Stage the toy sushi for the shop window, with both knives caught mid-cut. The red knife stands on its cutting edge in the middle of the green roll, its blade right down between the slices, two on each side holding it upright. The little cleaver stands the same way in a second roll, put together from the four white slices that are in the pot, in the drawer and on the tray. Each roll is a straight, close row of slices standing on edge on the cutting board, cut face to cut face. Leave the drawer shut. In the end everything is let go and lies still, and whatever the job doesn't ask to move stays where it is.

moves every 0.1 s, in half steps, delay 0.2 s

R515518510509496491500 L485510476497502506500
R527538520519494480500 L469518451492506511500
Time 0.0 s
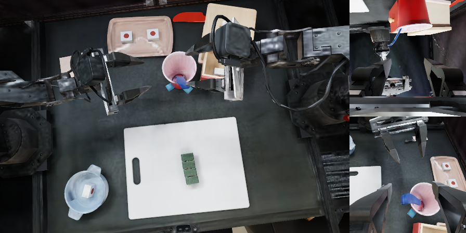C579 R505615298415553506499488599061 L480632302591529530472490595061

R529534520517494482500 L471514447493506509500
R528530518516492484494 L467510445495508507500
R528528518516492484494 L462514440495510509500
R528530518517490482500 L458514429495512509500
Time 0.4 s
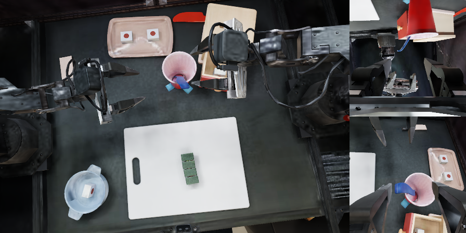C579 R509621301421561508494478597060 L475636295590536526475493597061

R520520513512492486500 L469510447497510508500
R521520511512492486500 L469510445495510505500
R521520511512490484500 L462512442497512508500
R524524514515488482500 L458514429495516509500
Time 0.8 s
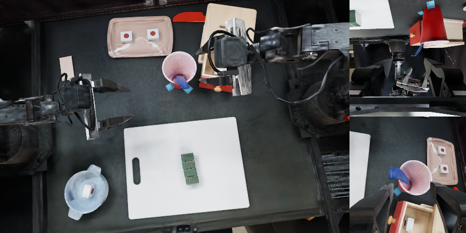C579 R513626304427568510486471595056 L469639284589542519482494598061

R516520512510492487500 L469510447497512506500
R516522512510490483494 L469512449497512506500
R519526511513484480494 L464514442497514508500
R521526511513484480500 L462514438497516510500
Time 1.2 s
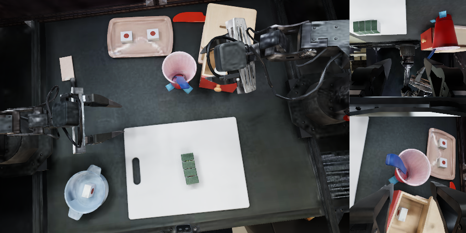C579 R517630307434574511477465591054 L463641274588546511490497599061

R518522515513484480500 L459516432496520512500
R518520515516480476500 L457518431494520511500
R510512512513482482500 L467514445497516510500
R510510512513480482494 L467518445496516512500
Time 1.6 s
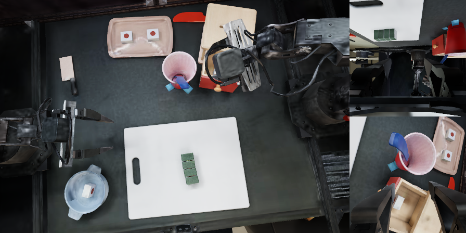C579 R521636309443581511464463585051 L457643264586550501499499600061

R512512512513474478494 L462518440498518516500
R514514514514470474495 L459522432497522520500
R514516514512470471500 L459524434499520522500
R510512512510468473500 L464526442503518525500
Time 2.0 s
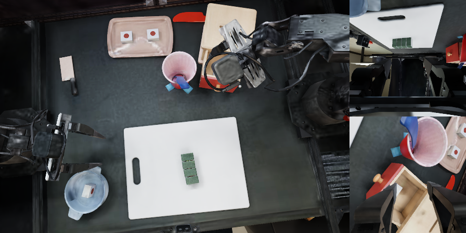C579 R524640311454588511446463575046 L450646254582557490510503599061

R510512512508466473500 L467522447505518525500
R510510514506466473500 L475514452507518525500
R509508509504466472500 L480512455504516527500
R507506509502466474500 L484512457504512529500
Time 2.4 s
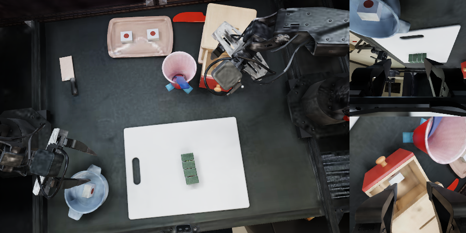C579 R528644313469595509426470560044 L443651244570569481520506598061

R509508507502464474500 L484512459506510529500
R507506507499464476500 L485510462508508529500
R507504507497464475500 L487512464510506532500
R507504507495464477500 L490510468510504532500
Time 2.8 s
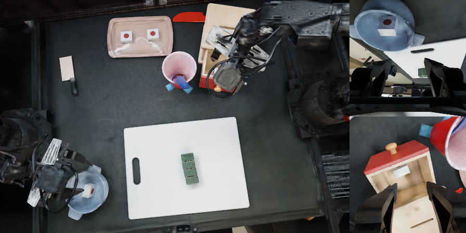C579 R531647315487599504409486539044 L438655237553582480526507596061

R507504507495464477500 L490510470510502532500
R501500504496478487500 L492510473510500530500
R498494502499490496500 L492508475510500530500
R494490501 L493508477512500530500
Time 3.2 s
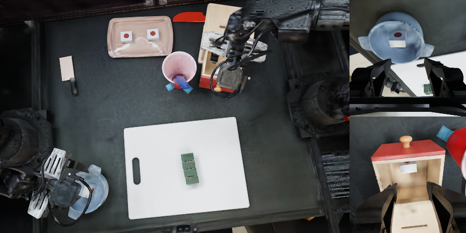C579 R533650316501600500402500520044 L435659233535593485526506596061

R492490499 L495506477510498528500
R494490499 L498502484507500519500
R494490497 L500500484508498517500
R496492499 L500502486509498520500
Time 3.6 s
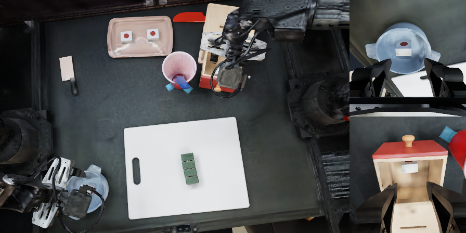C579 R533649317501600500402501520044 L433661230518598492524504597061

R498494500 L502500486508498515500
R498494498 L500500486508498517500
R498496498 L500500484509496520500
L500500486506498517500
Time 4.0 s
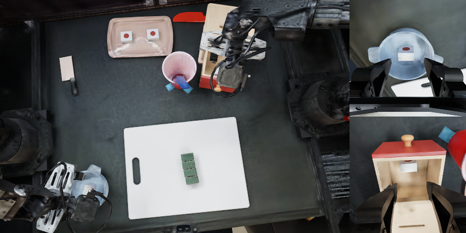C579 R532649317500600500402500519044 L432662229509600497523501597061

L504498488503498508500
L507494493
L509492493
L507492495
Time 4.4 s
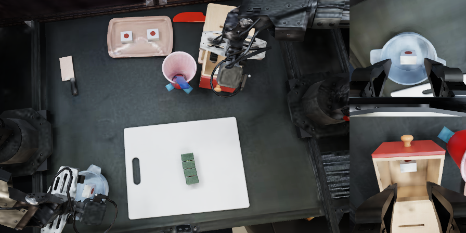C579 R532649317500600500402500519044 L431663228500600501521499598061

L507492495
L505494497
L503496496
hold
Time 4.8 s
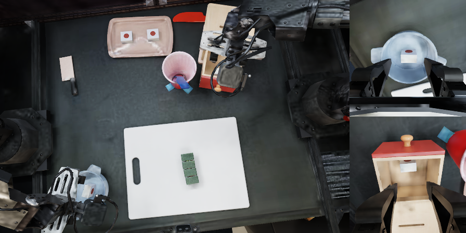C579 R532648317500600500402500519044 L431663228500600501521499598061

hold
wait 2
R502522500498496498500 L504518503
R504544503498492498500 L505536507
R504556503498494498500 L503548508
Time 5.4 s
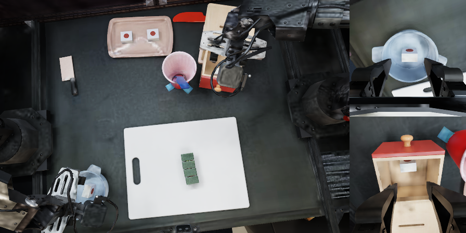C579 R532648317499600500402499518044 L432663227500600500521500598061

R508558501 L496552512
R510558501 L492546513
R510556501 L492542513
R510542499 L492530511
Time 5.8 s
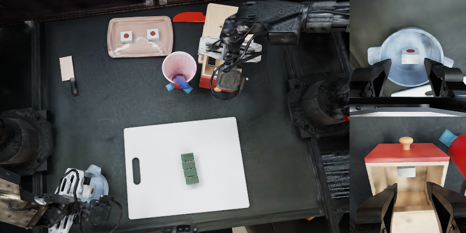C579 R531656317498600500401498515044 L433669227502600500521500598061

R510536499 L492522513
R510536499 L492516513
R510536499 L492514511
R510530499 L490514513
